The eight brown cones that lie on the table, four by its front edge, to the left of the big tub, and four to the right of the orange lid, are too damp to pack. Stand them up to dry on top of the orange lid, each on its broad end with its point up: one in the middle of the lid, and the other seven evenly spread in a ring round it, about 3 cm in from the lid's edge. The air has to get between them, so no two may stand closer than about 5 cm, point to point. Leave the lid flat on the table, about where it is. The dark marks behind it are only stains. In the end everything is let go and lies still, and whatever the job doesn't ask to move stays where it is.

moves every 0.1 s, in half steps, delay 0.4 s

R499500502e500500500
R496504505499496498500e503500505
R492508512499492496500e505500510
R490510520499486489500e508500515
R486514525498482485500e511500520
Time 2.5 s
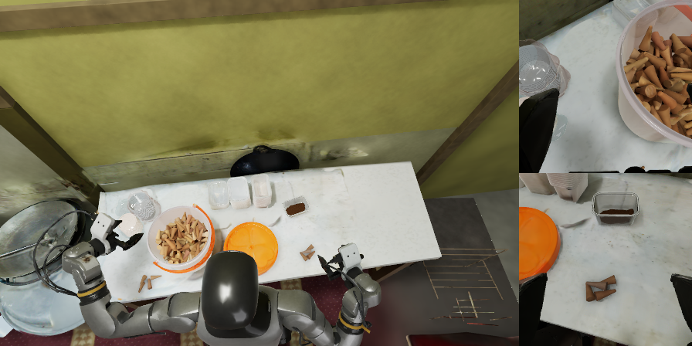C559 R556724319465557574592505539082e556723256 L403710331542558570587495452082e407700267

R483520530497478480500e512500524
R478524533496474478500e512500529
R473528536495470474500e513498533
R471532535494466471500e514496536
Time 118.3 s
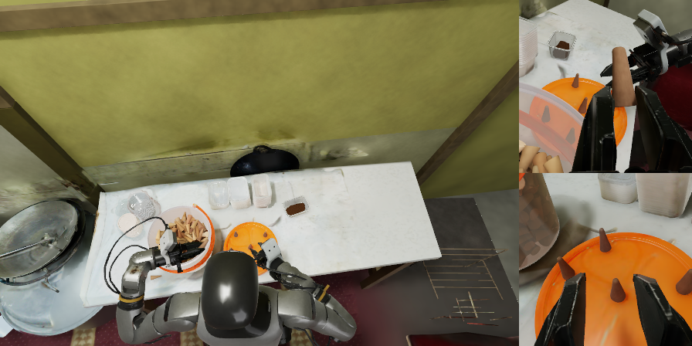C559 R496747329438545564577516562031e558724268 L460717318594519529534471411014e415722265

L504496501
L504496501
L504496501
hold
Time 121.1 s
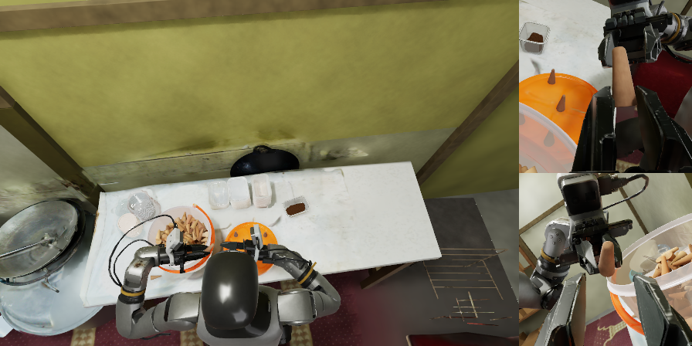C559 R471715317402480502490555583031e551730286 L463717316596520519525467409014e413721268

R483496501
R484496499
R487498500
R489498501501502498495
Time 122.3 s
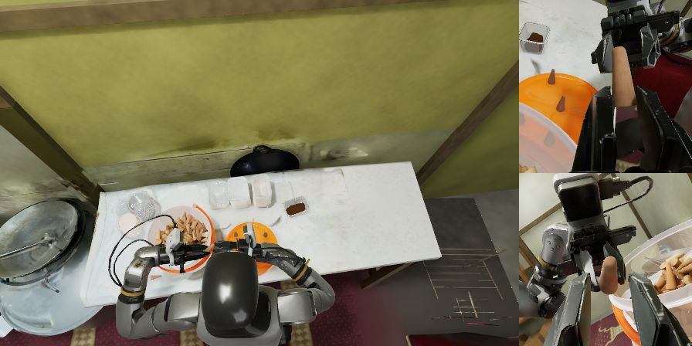C559 R465714317402479502490555583025e548731289 L463717316596520519525467409014e413721268

R491500502
R491500502
R489500501
R492500500
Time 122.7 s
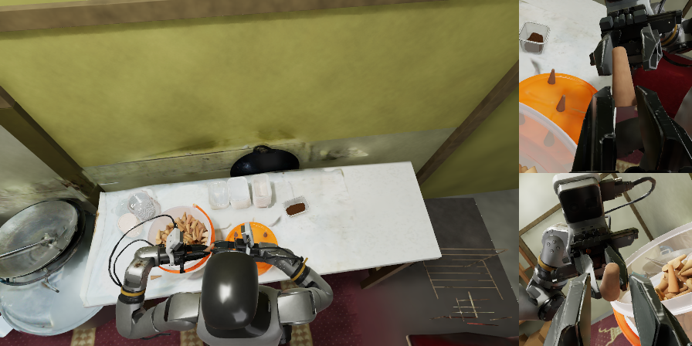C559 R464713317402479502490555583025e546732290 L463717316596520519525467409014e413721268

R494500500500502500495
R496500501500502500495
R498500499502500501495
R498500499502500501495
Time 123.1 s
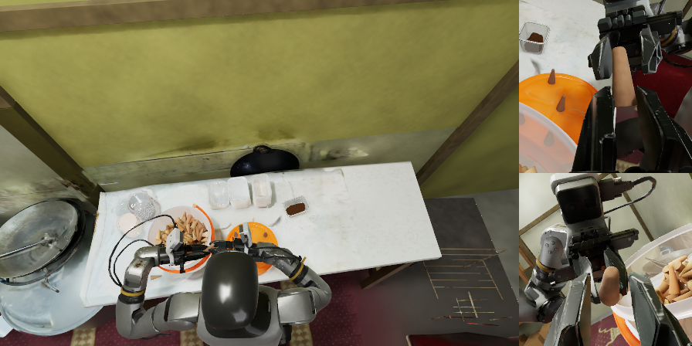C559 R462713317402479502490555583025e545732290 L463717316596520519525467409014e413721268

R500500500502500501495
R499498502500502500495
R500498500500500500495
R500498500500500500495
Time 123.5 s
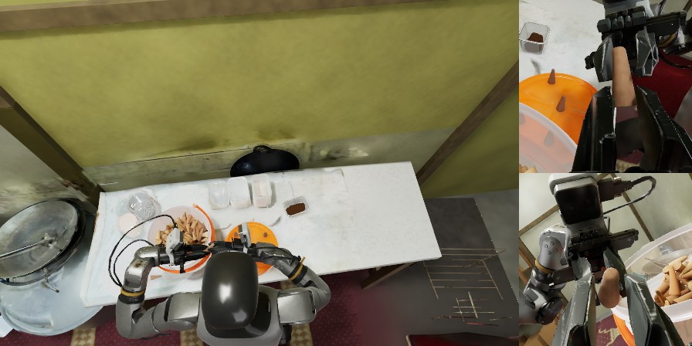C559 R462713317402480502490555583018e545732290 L463717316596520519525467409014e413721268

R500498500500500500495
R500498500500500500495
R500498500500500500495
R500498500500500500495
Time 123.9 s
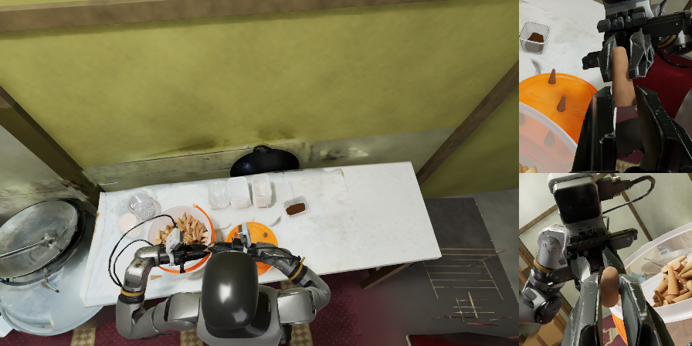C559 R462713318402480502491555583012e545732290 L463717316596520520525468409014e413721268

R500500500500500500508
hold
hold
hold
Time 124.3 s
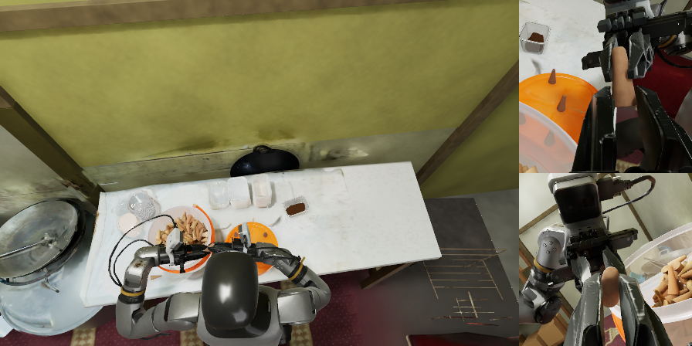C559 R462713318402480502491555583010e545732290 L463717316596520520526468409014e413721268

L500500500500500500517
L500500500499500502517
L500500500499500502510
hold
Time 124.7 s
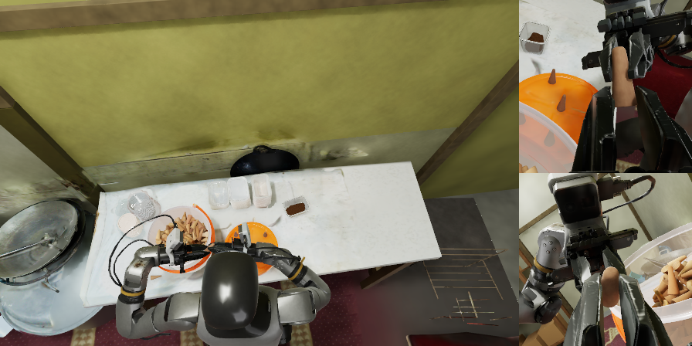C559 R462713318402480502491555583010e545732290 L463717316596520520525467409014e413721268

hold
hold
hold
L488500497
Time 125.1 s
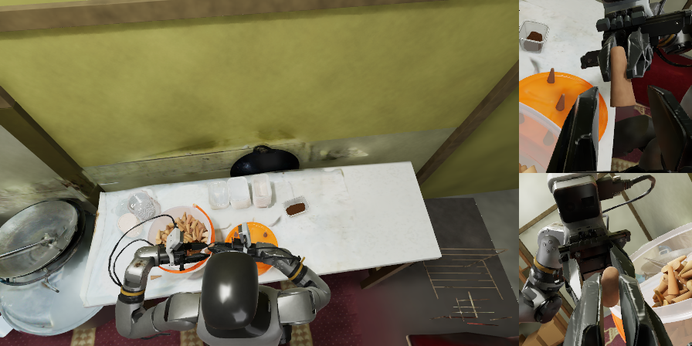C559 R462713318402480502491555583010e545732290 L463717316596521519525467409030e413720268

L479500494
L472502496
L475502499
L478500498
L480502496
L480502496
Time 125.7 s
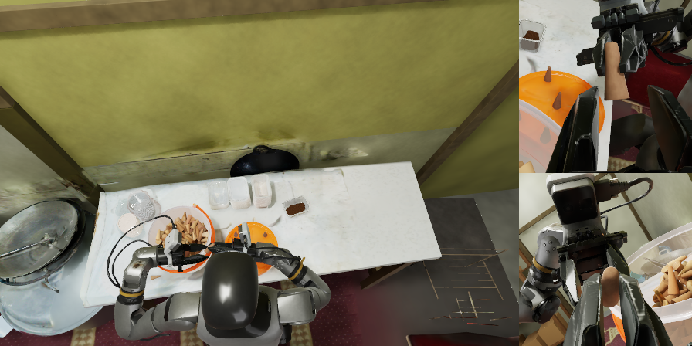C559 R462713318402480502491555583010e545732290 L461717315596520518524467409030e413720267

L480502498e495482482
L485502500e494480486
L492498500
L498496501
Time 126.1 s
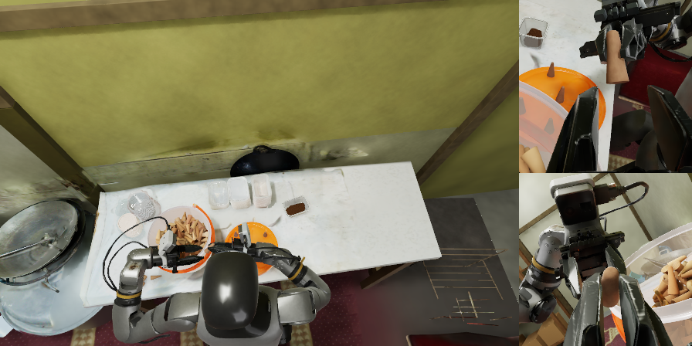C559 R462713318402480502491555583010e545732290 L458717314596520518524467409030e413719265

hold
hold
hold
R505506504502502499500e503498497
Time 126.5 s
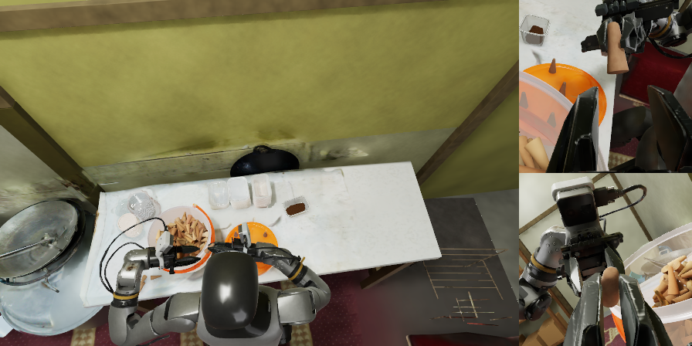C559 R462713318402480502491555583010e545732290 L456718314596521518525467409030e412717263

R519524514509510492500e516496488
R540550528516520480500e532490476
R562574537526526468500e546482466
R579586536535526458500e552474459
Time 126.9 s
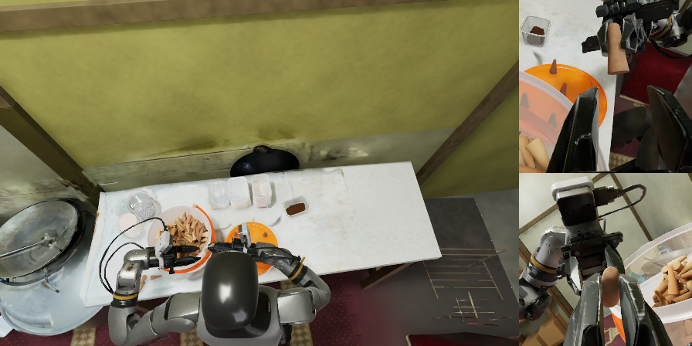C559 R462713317402480502491555583010e546732290 L456717314596521519525467409030e412717263

R592596527540522449500e555464454
R599598512542512442500e553458453
R601594497541502439500e550452457
R596586485537494440500e543450461
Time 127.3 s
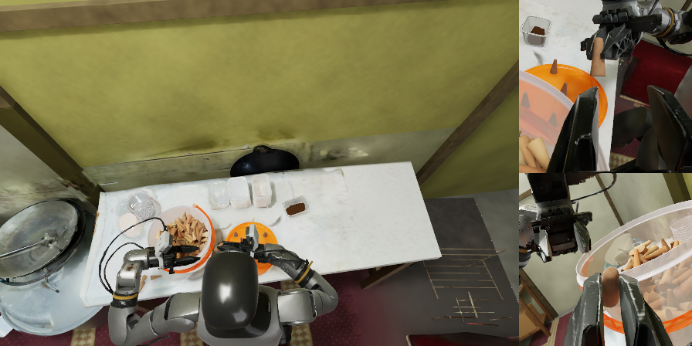C559 R470723322401492511507547588010e551730286 L456717314596521519525467409030e412717263

R588572478529490444500e534452468
R571556477522488454500e526460476
R548536485515490469500e517472486
R525516495509494484500e508486494
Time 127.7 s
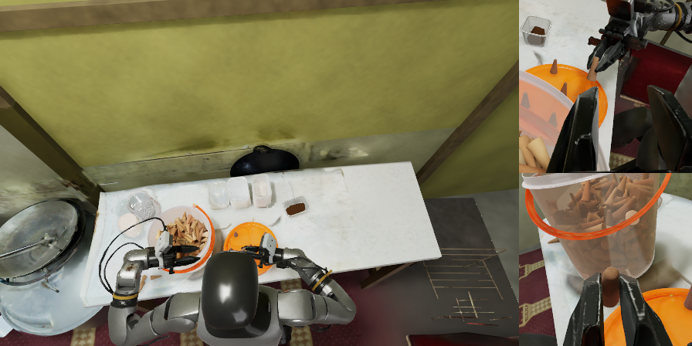C559 R487741322404523518523520595010e560722278 L456717314596521519525467409030e412717263

R513508500502498492500
R510504501
R508504500
R508506502
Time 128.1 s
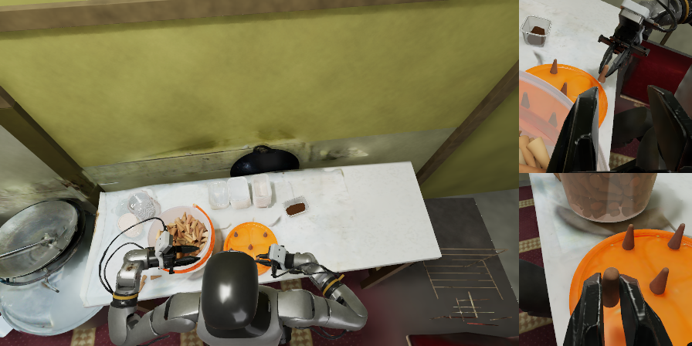C559 R497749318411543516519503598010e565716274 L456717314596521519525467409030e412717263

R508506502
R506504502
R506502502
hold
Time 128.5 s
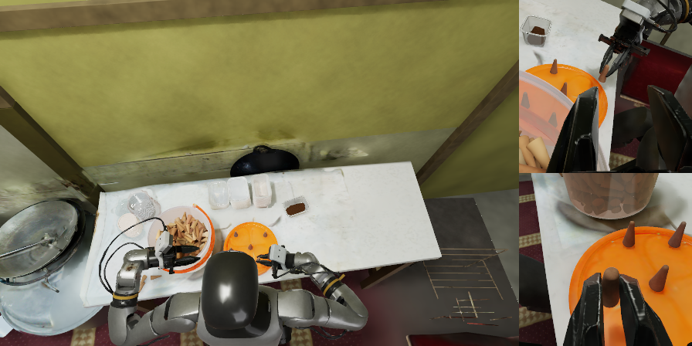C559 R498750318411544515518502598010e565716274 L456717314596521519525467409030e412717263

hold
hold
hold
R494512500
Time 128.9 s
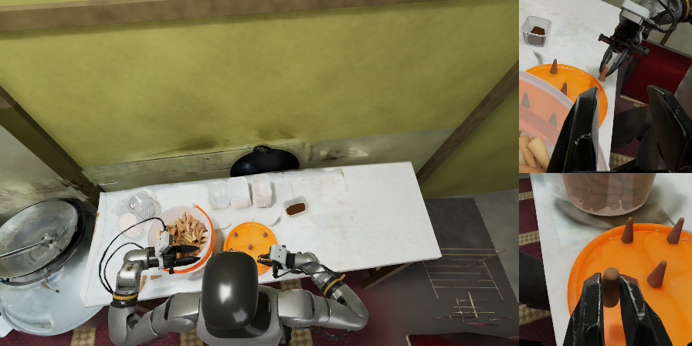C559 R499750318412545516519502598010e565716274 L456717314596521519525467409030e412717263

R487522500
R483528501
R484524499
R494526498
R501528496
R505526497
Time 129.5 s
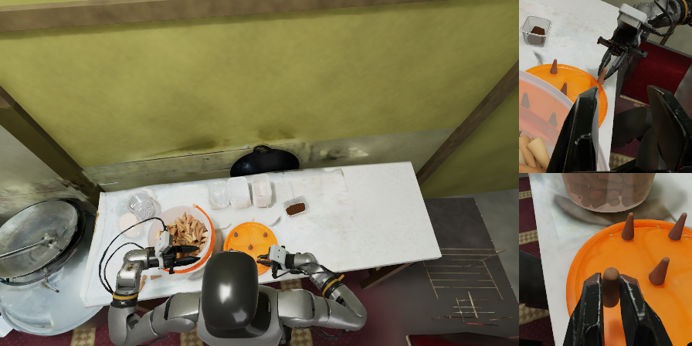C559 R498753318412546516519502598010e564717274 L456717314596521519525467409030e412717263

R504524495
R504524495
R502522494
R502518494
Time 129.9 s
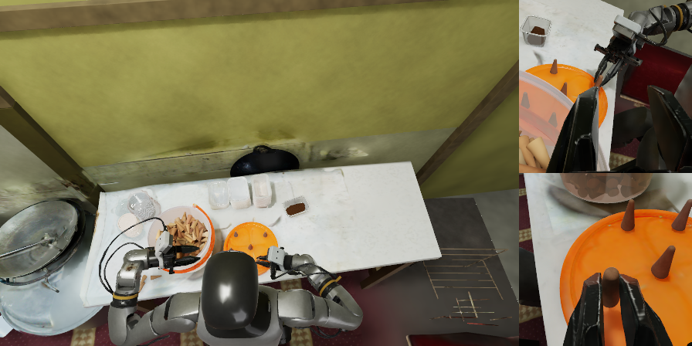C559 R498757319413546516519502598010e562720274 L456717314596521519525467409030e412717263

R500514494
R498510493
R497508495
R497504495
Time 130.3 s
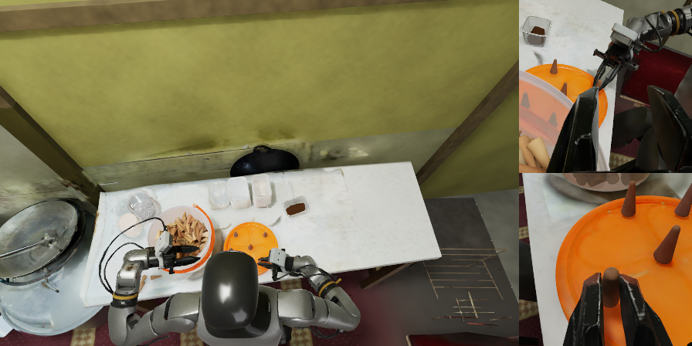C559 R499761319413546516519502598010e561721274 L456717314596521519525467409030e412717263

R495502494
R493500496
R493500496499500502521
R493500496499500502521
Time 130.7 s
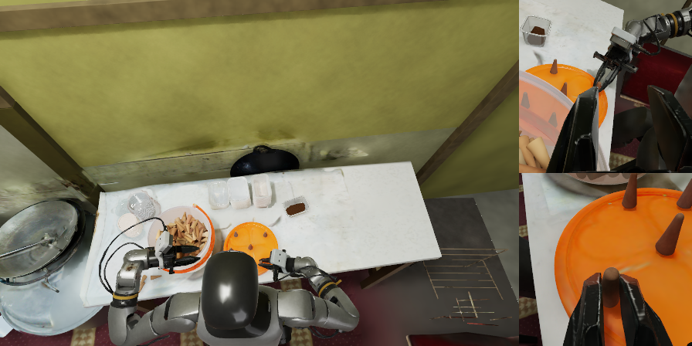C559 R500763319413546516519502598010e561722274 L456717314596521519525467409030e412717263

R495498496499498502512
R495498496
R496498499
hold
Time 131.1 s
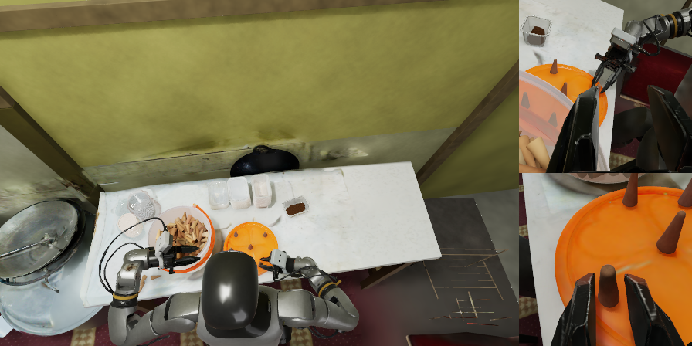C559 R500764318413546516519502598024e561722274 L456717314596521519525467409030e412717263

hold
R500480500
R500460500
R515432498
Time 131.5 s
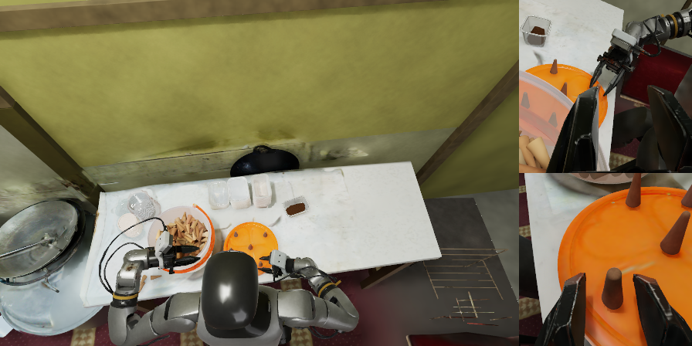C559 R499764318412546516519502598031e561722274 L456717314596521519525467409030e412717263

R530420496
R538412497
R538408499
R525436501
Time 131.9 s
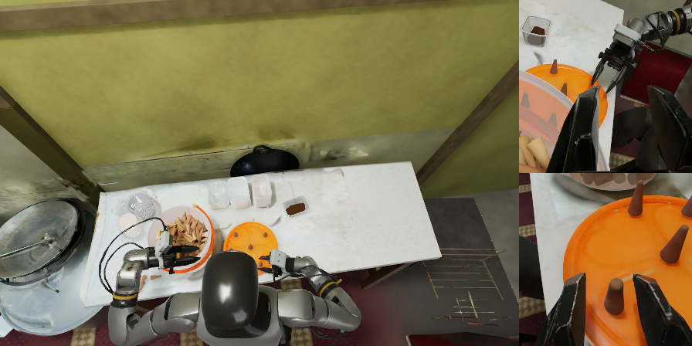C559 R500760317413546514517502599031e562719273 L456717314596521519525467409030e412717263

R507464506503502505500
R500484508
R503494505
R503496505
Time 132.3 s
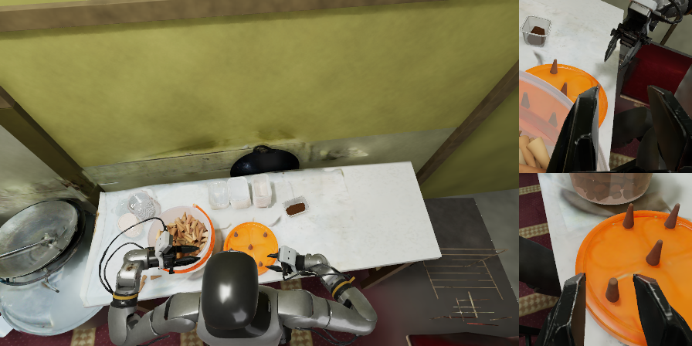C559 R507747316413547515518503598031e568708271 L456717314596521519525467409030e412717263

R503498503
hold
hold
hold
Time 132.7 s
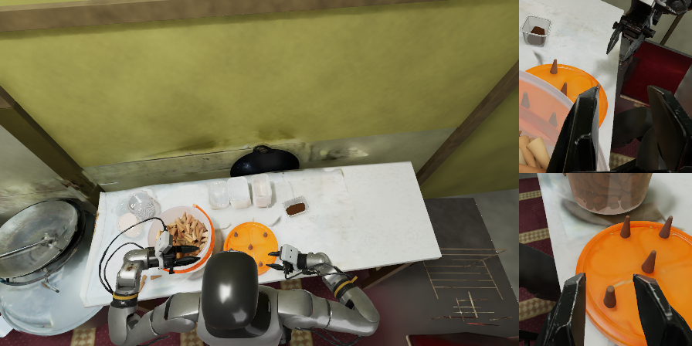C559 R507744316412545515518502598031e569706271 L456717314596521519525467409030e412717263

hold
L497500503e500500500
L493498510502498499500e499498504
L483496522505494497500e496492507
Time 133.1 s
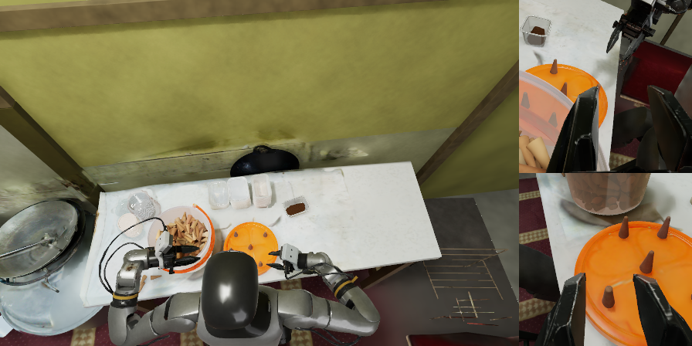C559 R507744317412545516519502598031e569706271 L456717314596521519525467409030e412716263

L473494534509492498500e492488512
L464492546511488499500e491482516
L454492555513486500500e488478519
L444494561514482502500e487474521
L433492566517478505500e489470524
L422492567520476510500e489468524
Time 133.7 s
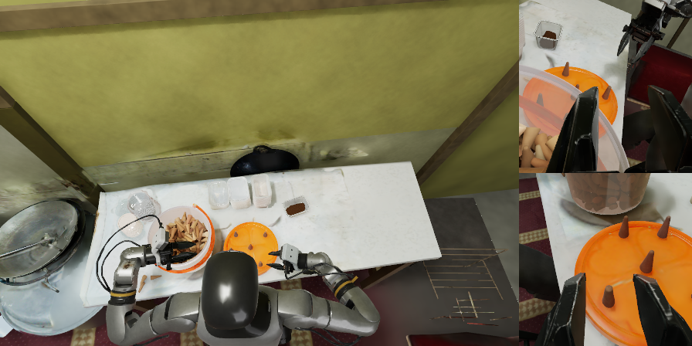C559 R507744317412545516519502598031e569706271 L452717318595520524529470409030e411715264

L413490568521472514500e490464526
L404490563522470519500e493462525
L398486557524468524500e493462523
L392480549527468529500e496460522
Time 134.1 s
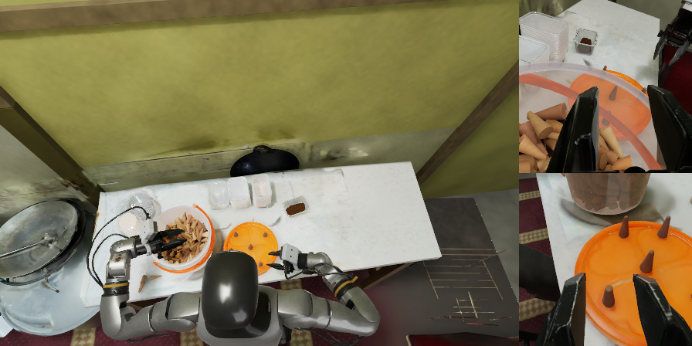C559 R507744317412545516519502598031e569706271 L442716329591521536540479411030e409710268

L390474540526468533500e498460520
L388468532525470537500e499460518
L392464520524470540500e501462517
L399462510522472540500e503464511
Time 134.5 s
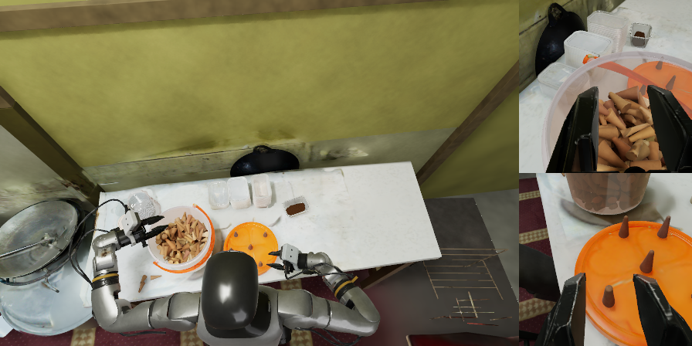C559 R507744317412545516519502598031e569706271 L427715339581526552555494417030e407704272

L410460502520474539500e503468509
L420458497517478534500e503472509
L435460495514482531500e504476507
L452468494510486524500e503482505
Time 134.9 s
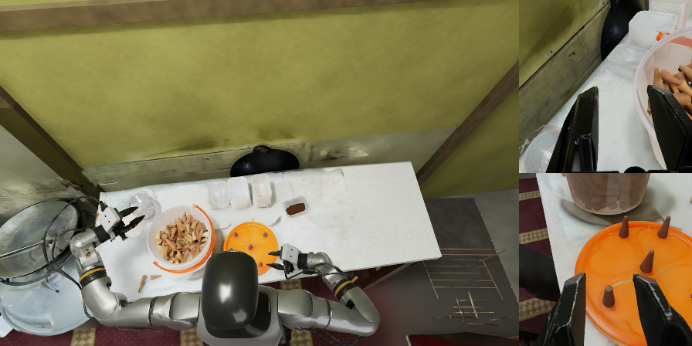C559 R507744317412545516519502598031e569706271 L405709345561534571569522431030e407696275

L469482493506490516500e502488501
L484488497503494509500e502492501
L494490500
L499486504
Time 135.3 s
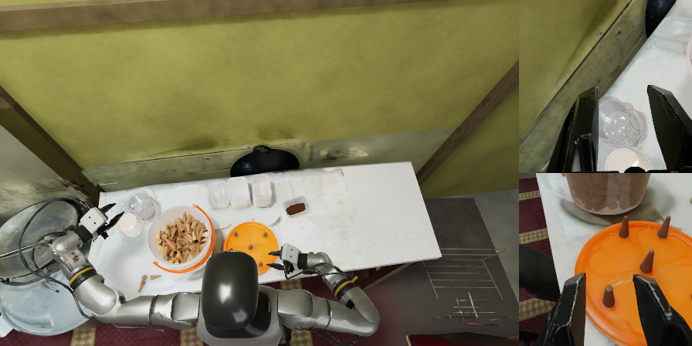C559 R507744317412545516519502598031e569706271 L392703344544538581570543442030e407691277

L501488502
L501488502
L501490502
L501492502
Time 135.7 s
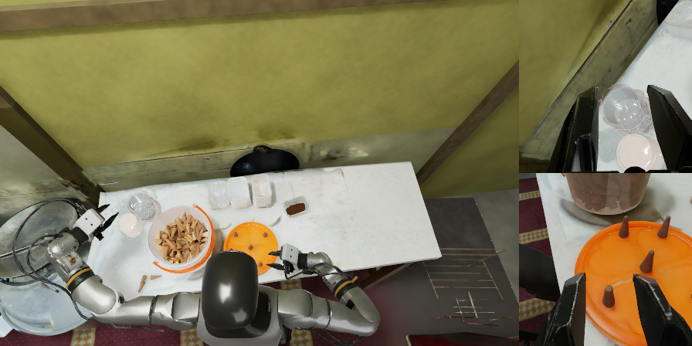C559 R507744317412545516519502598031e569706271 L389702343539540583570546445030e407690276

hold
hold
hold
L497524495493502502500e499506502
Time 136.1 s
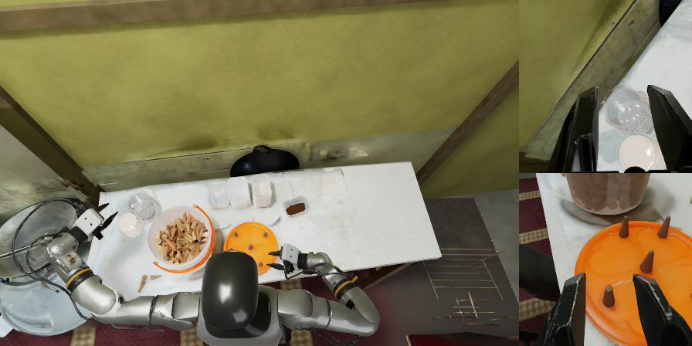C559 R507744317412545516519502598031e569706271 L389701344539539584569548446030e408690276

L496580484476504510500e498516501
L497658462453508519500e495532496
L505728428429518527500e495546490
L525750393421534527500e498552487
L546744359418546522500e499552483
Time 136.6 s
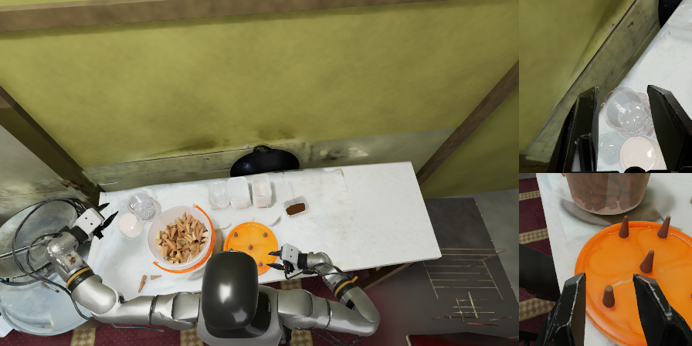C559 R507744317412545516519502598031e569706271 L390702344539540583568547444030e407691276

L560714340425552513500e502548480
L561662349438548505500e504540480
L548602389459536498500e504526487
L524550438480518498500e502512494
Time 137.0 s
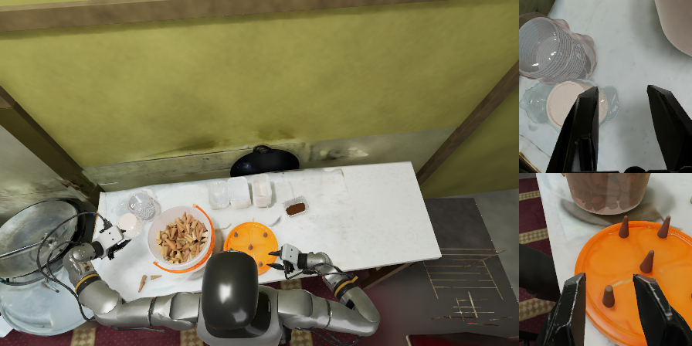C559 R507744317412545516519502598031e569706271 L392739330540573555554529421030e407698275

L510520474492508500500
L501508488
L500506492
L500506492
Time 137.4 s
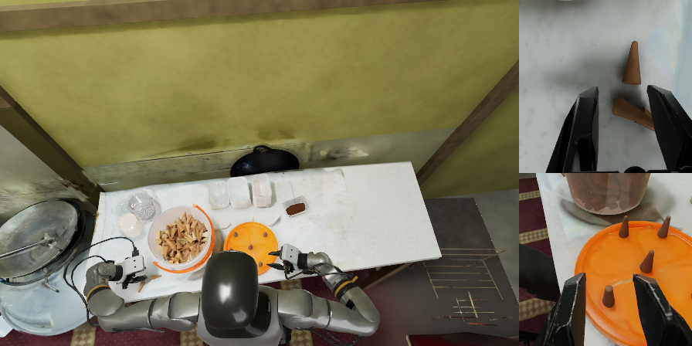C559 R507744317412545516519502598031e569706271 L401765308547586517531502405030e407704272

L500506492
L500504494
L501502496
L501502496
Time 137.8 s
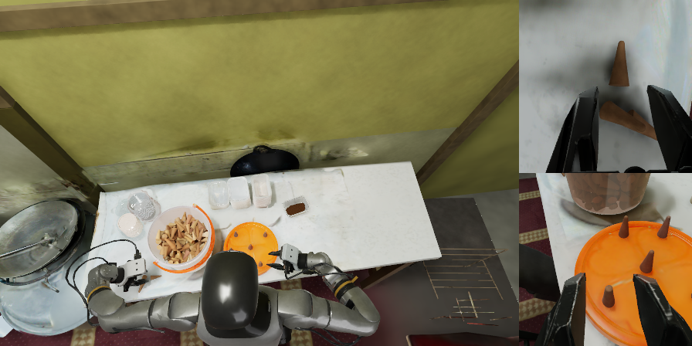C559 R507744317412545516519502598031e569706271 L402766307548587515530501404030e407704272

hold
hold
hold
hold
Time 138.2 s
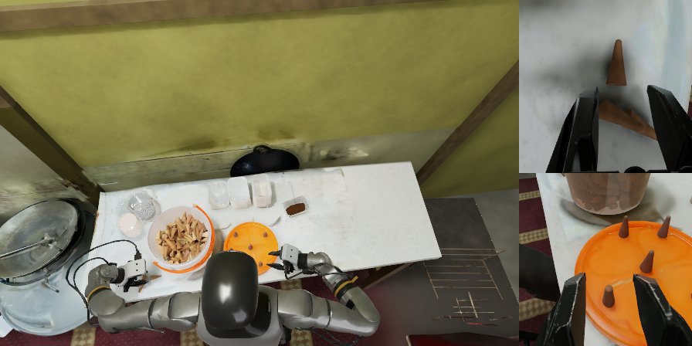C559 R507744317412545516519502598031e569706271 L402766306548587514529500404030e407704272

L497512503498500499506
L494524507500502500506
L496528505
L501528496
L507524498
L510522503
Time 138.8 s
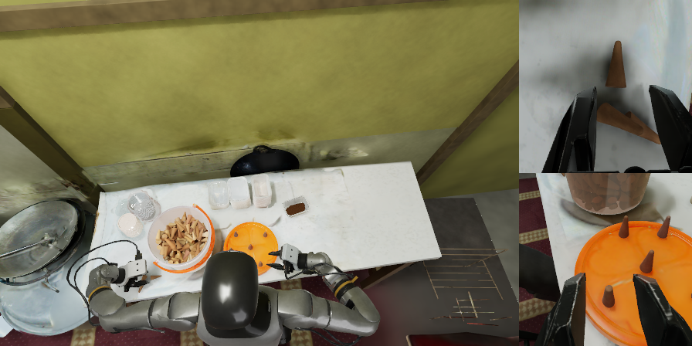C559 R507744317412545516519502598031e569706271 L402767307548586515529500404034e408705272

L507518504
L506516502
L505510504500498500495
L501508502500498500495
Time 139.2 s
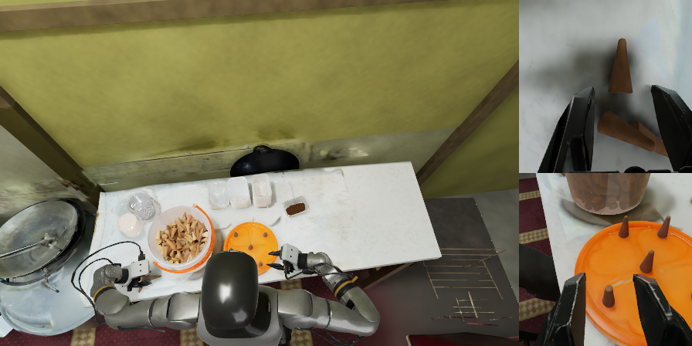C559 R507744317412545516519502598031e569706271 L403772307548587513528499404036e409710274

L501504502500500500495
L502502501500500500495
L502502501500500500495
L502502501500500500495
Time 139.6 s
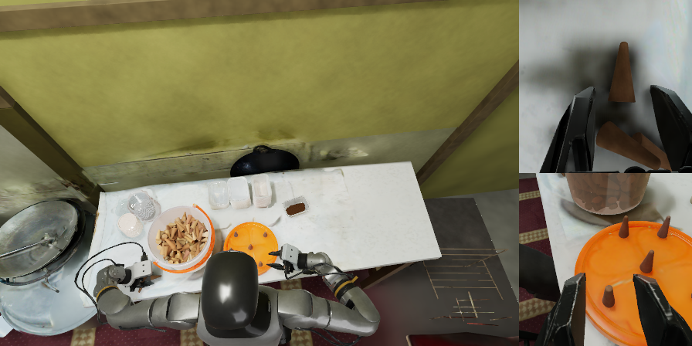C559 R507744317412545516519502598031e569706271 L404775307548587514529499404033e409711274

L500502500500500500495
L499502502500500500495
L501502502500500500495
L502502501500498500495
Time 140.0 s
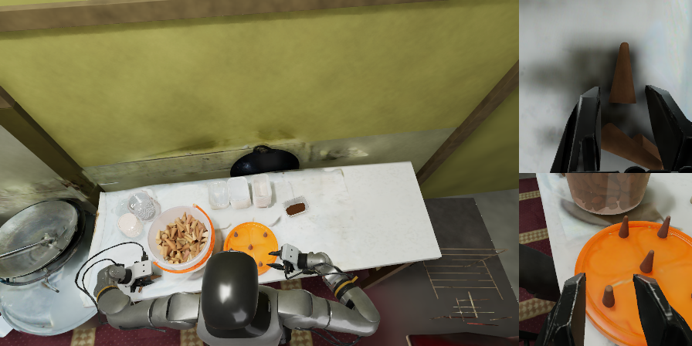C559 R507744317412545516519502598031e569706271 L404775307548587513528499404027e409711274

L502502501500498500495
L500500500500498500495
L499500502500498500495
L499500502500498500495
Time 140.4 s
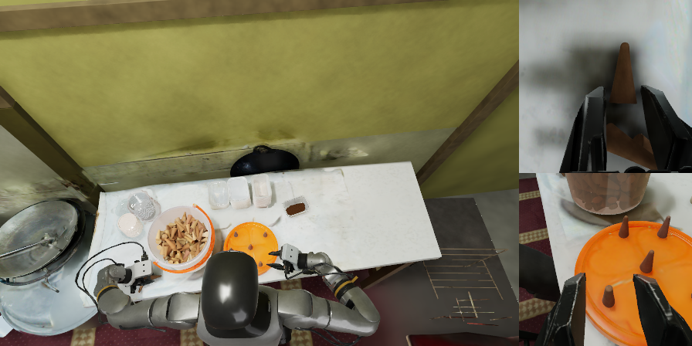C559 R507744317412545516519502598031e569706271 L404775307548587513528499404021e409712274

L499502502500498500495
L499500502500500500495
L499500502500500500495
L501472502501500498508
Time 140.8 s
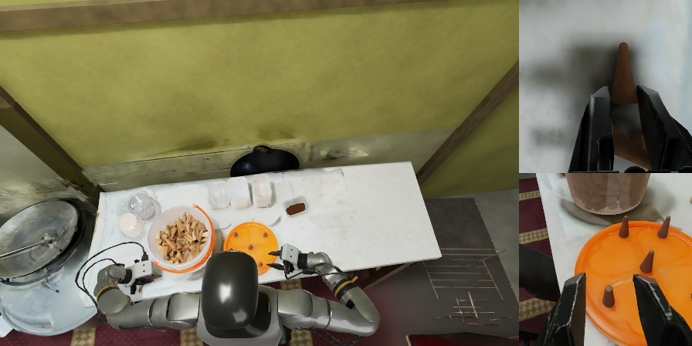C559 R507744317412545516519502598031e569706271 L404775307548587513528499404016e409711274

L500442500
L505410506
L509392517507500498500
L512388522507500496500
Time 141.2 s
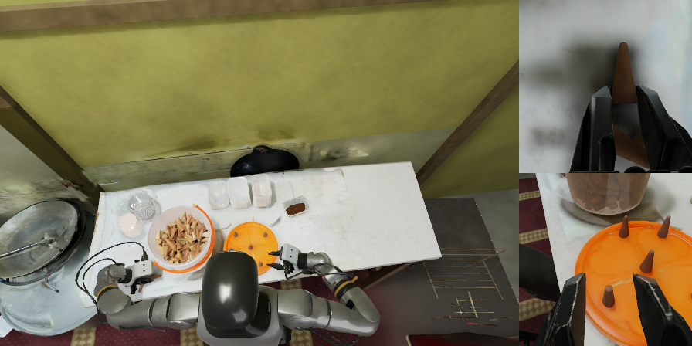C559 R507744317412545516519502598031e569706271 L404775307547587513528499404016e409710274

L517388528511500493500
L517386534515500492500
L510386530517498492500
L499394504510492495500
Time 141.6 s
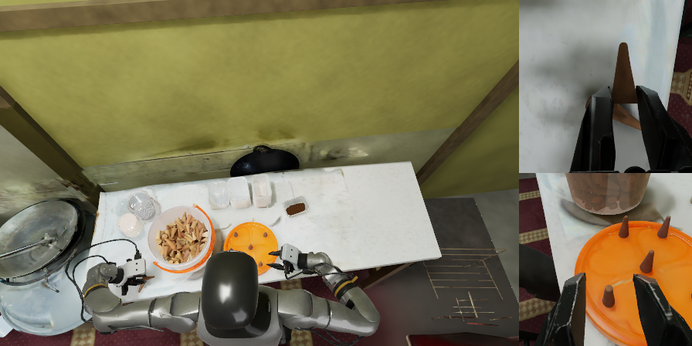C559 R507744317412545516519502598031e569706271 L402763304545589510529496404016e407697272

L493400488501494498500
L494444477492494500500
L489490466483494501500
L491510472483496501500
